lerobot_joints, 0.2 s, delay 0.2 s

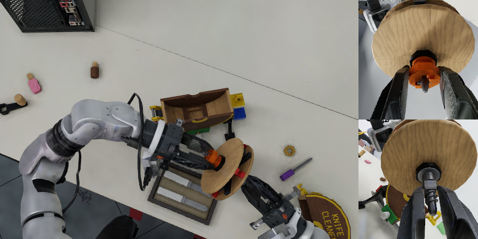R joints -21 -61 35 16 36 -71 32, 259 -112 197, 33 91 25, 58 -40 71, 12. L joints -61 46 -19 -6 89 -63 26, 268 -30 232, 4 -98 -21, 86 14 -49, 30. Camera 105 -38 942, 28 11 -95, 37 -93 0
{"right_j1.pos": -21.1, "right_j2.pos": -60.9, "right_j3.pos": 34.6, "right_j4.pos": 16.3, "right_j5.pos": 35.7, "right_j6.pos": -71.3, "right_j7.pos": 32.1, "right_grip.pos": 15, "left_j1.pos": -60.9, "left_j2.pos": 46.3, "left_j3.pos": -19.4, "left_j4.pos": -6.3, "left_j5.pos": 88.8, "left_j6.pos": -63.2, "left_j7.pos": 25.7, "left_grip.pos": 36}

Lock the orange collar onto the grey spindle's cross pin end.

{"right_j1.pos": -21.0, "right_j2.pos": -60.8, "right_j3.pos": 34.7, "right_j4.pos": 16.3, "right_j5.pos": 35.7, "right_j6.pos": -71.3, "right_j7.pos": 32.8, "right_grip.pos": 0, "left_j1.pos": -60.8, "left_j2.pos": 46.0, "left_j3.pos": -18.8, "left_j4.pos": -5.1, "left_j5.pos": 81.9, "left_j6.pos": -65.6, "left_j7.pos": 19.7, "left_grip.pos": 60}
